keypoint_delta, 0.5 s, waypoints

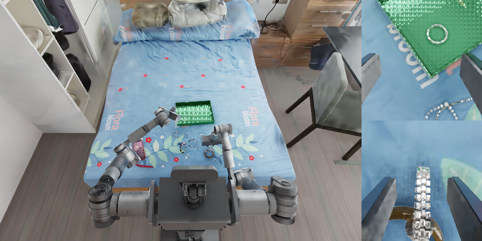R 193 1357 687, -2 99 15, 100 0 9, 34. L -72 1226 879, 29 81 51, 87 0 -50, 54. Camera 1382, -2 83 56, 100 2 0

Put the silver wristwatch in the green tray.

R500512499505500498496500497 L503501499499500501499500501
